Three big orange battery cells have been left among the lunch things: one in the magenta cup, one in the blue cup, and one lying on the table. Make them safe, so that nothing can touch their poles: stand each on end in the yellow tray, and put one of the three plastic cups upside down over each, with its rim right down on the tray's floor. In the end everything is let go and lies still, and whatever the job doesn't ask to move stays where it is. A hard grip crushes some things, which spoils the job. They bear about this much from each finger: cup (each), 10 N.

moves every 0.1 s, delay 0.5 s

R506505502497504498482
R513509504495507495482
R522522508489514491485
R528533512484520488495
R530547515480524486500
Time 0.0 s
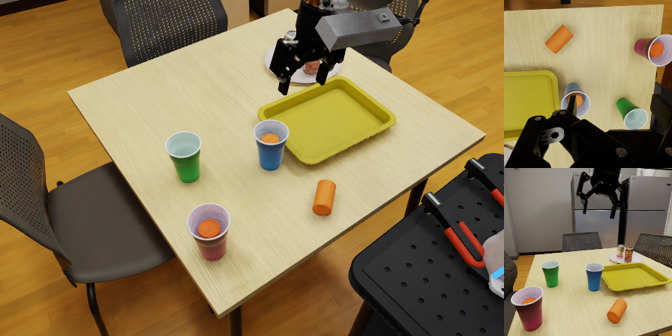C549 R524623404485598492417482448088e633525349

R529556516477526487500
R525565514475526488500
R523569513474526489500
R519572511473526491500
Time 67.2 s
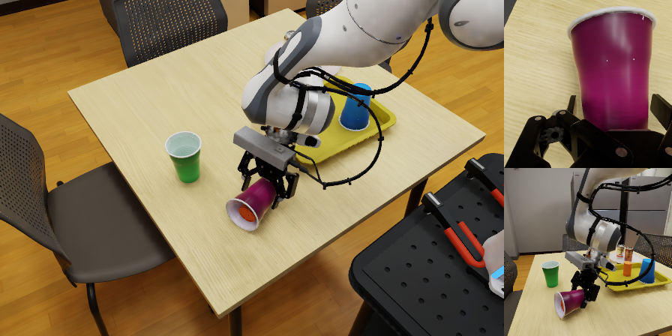C549 R504704399469586459420500561088e577556377

R498476496489500508500
R496463494484499512500
R496459494484499514500
R497459495487499513500
R498469494492499510500
R499479492496498507500
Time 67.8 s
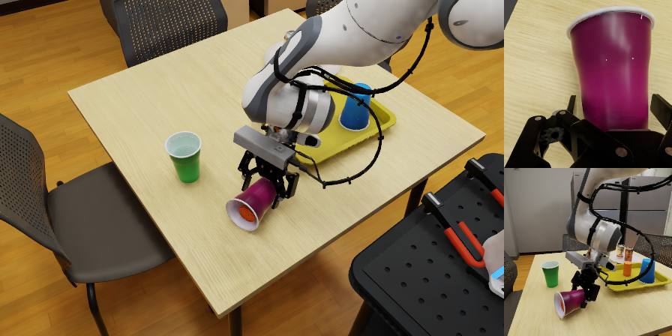C549 R504703399468585458421501561088e577556378

R500487490498498504500
R501491489499498503500
R502491491499498503500
R503492493499499503500
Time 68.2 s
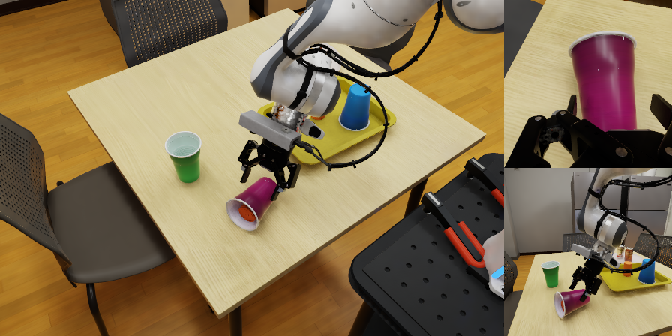C549 R502695400460574447422502562088e581554382

R504492494
R504494496
R503495497
R502497499
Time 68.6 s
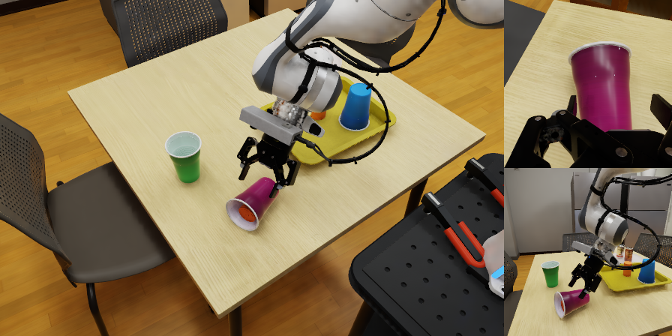C549 R501693399458572445421502562088e582553383

hold
hold
hold
hold
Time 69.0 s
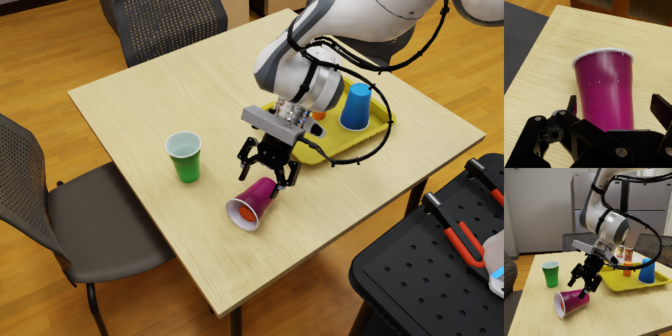C549 R502692398457571444421500561088e583552382

R499502500
R499502501
R499502501
R499502501
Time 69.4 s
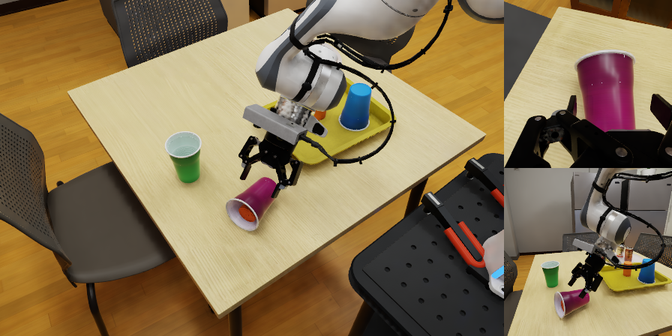C549 R502691397457571444421500561088e584551382

R499502501
R499502501
R501504503500498500479
R503507504500497500479
R505510506500496500482
R506512508500495499492
R504515507500495499500
R502517506500496499500
R501519505501496499500
R500519504501497498500
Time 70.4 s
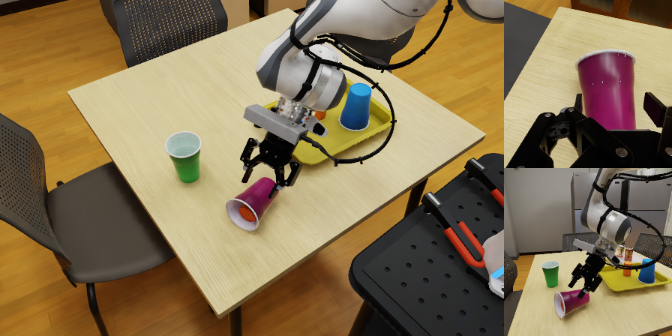C549 R503691397457570444420500560071e584552383

R499518504501497498500
R498517504
R498513504
R498511503
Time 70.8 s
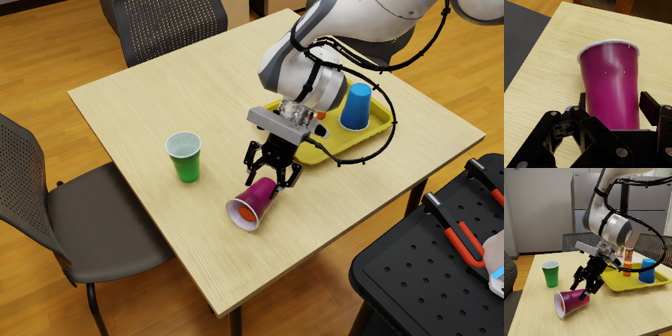C549 R504694398457570442419500559067e583553384

R499510503
R499510503
R499509503
R499509503
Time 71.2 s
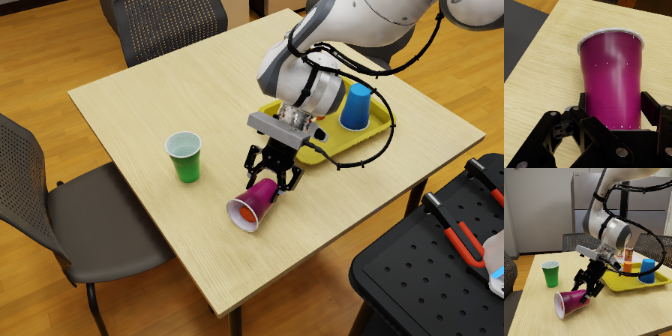C549 R505697398458570442419500558068e582556385

R500509503
R501508502
R501507502
R502507502
R502507501
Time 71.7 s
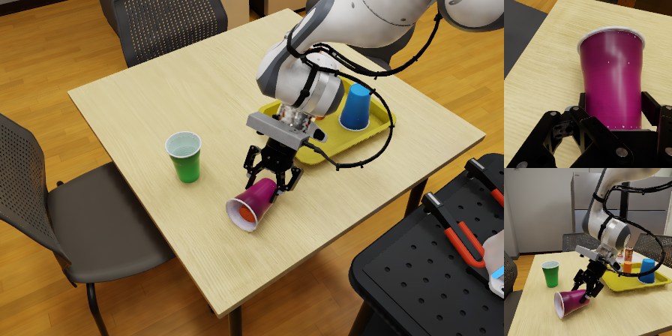C549 R504697399458570442419500558068e581556386

R502506501
R502506501
R502506501
R503506501
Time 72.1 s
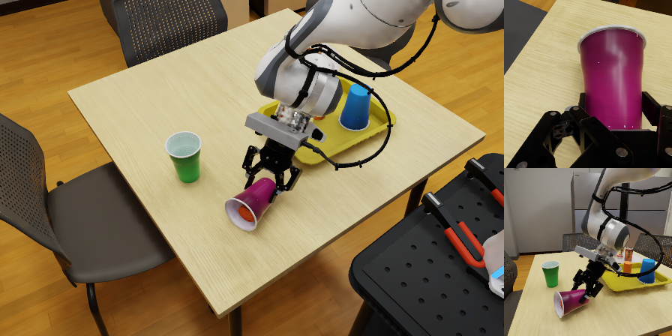C549 R504698399459570442418500557068e581557386

R503506501
R503506501
R503506501
R503506501
R503506501
R503506501
R503507501
R503507501
R503508501
R501499499503501497500
R500491498506502494500
R498483496511502491500
R496475494516503488500
R495471489520503486500
R498468486522503484500
R499469483525503482500
R500471482526503481500
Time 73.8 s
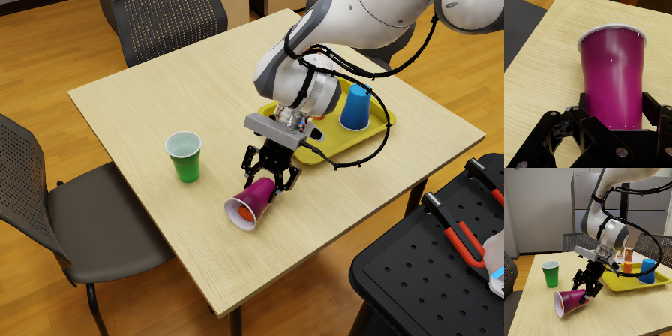C549 R503698399461572443418500557068e580557385

R499474481528504481500
R498477481529504481500
R501481486523504486500
R503485491516504491500
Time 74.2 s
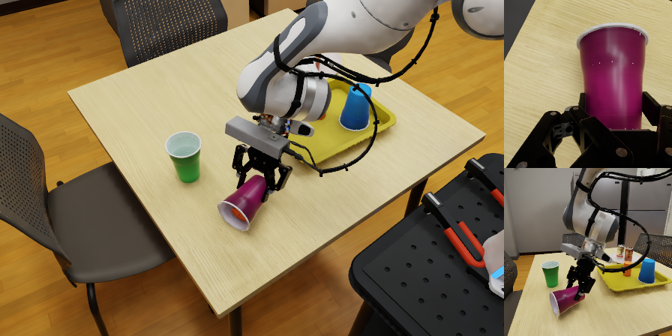C549 R499695398472587459417500556068e579552375

R511488508509504496500
R520490524505504498500
R529490537502504499500
R535488543501504500500
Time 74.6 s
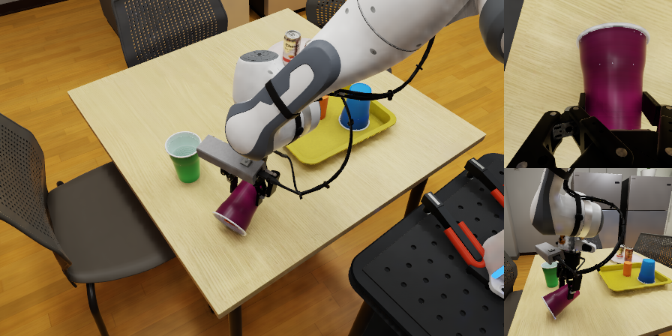C549 R497691393490598482417502556068e578549360

R533475536501502500500
R529461527502501499500
R521454512502500499500
R516452499501501499500
